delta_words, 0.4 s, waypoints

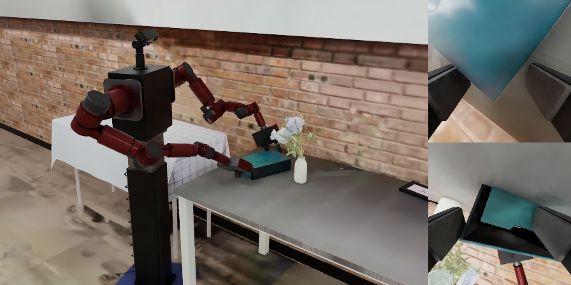R 170 815 1814, 70 54 46, -67 27 70, 78. L 335 804 2039, 41 87 -28, -71 50 50, 62. Camera 856, 0 34 94, 100 0 0

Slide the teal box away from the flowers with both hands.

R left 27 down 3 near 12 tipaway 3 cw 2 tipleft 2 L left 15 near 22 cw 1 open 1
